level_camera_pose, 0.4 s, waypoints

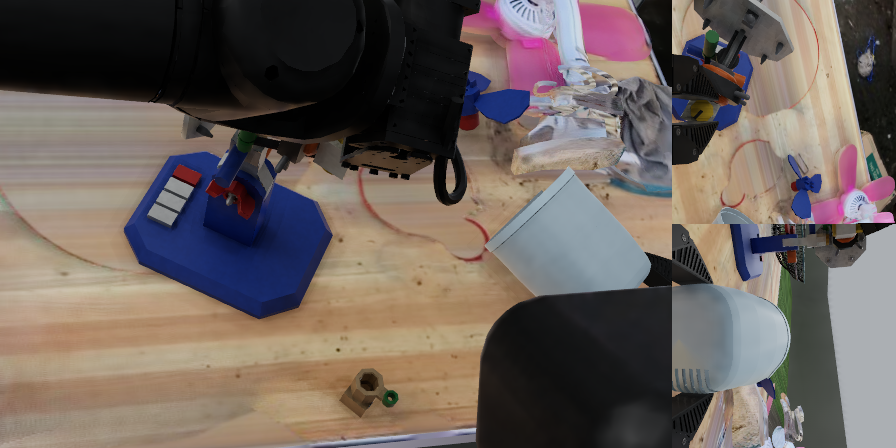R 443 801 457, -74 7 67, 68 4 74, 95. L 138 584 454, 1 89 46, 100 3 -8, 20. Camera 850, 18 84 51, 98 -21 0
R611700364426507567568504574095 L534646363501589546600503492020

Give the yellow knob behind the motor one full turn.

R611700364426507567568503574084 L534646363509589545597503475009
